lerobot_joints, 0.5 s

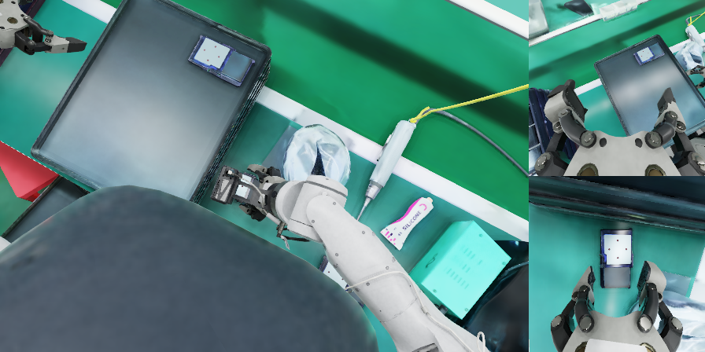R joints -44 -64 15 -100 -54 -29 52, 283 74 40, -2 56 -83, 98 16 8, 78. L joints 101 -53 -144 -119 11 -33 -80, 356 444 320, 74 -33 -59, -40 -92 1, 121. Camera 192 -13 933, 15 8 -99, 49 -87 0
{"right_j1.pos": -43.6, "right_j2.pos": -63.6, "right_j3.pos": 15.1, "right_j4.pos": -100.1, "right_j5.pos": -53.6, "right_j6.pos": -29.4, "right_j7.pos": 52.2, "right_grip.pos": 64, "left_j1.pos": 101.3, "left_j2.pos": -52.9, "left_j3.pos": -143.7, "left_j4.pos": -119.4, "left_j5.pos": 10.6, "left_j6.pos": -32.9, "left_j7.pos": -80.1, "left_grip.pos": 100}

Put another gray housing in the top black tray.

{"right_j1.pos": -44.6, "right_j2.pos": -64.6, "right_j3.pos": 13.9, "right_j4.pos": -96.3, "right_j5.pos": -56.5, "right_j6.pos": -29.9, "right_j7.pos": 48.8, "right_grip.pos": 71, "left_j1.pos": 101.3, "left_j2.pos": -52.9, "left_j3.pos": -143.7, "left_j4.pos": -119.4, "left_j5.pos": 10.6, "left_j6.pos": -32.9, "left_j7.pos": -80.1, "left_grip.pos": 100}
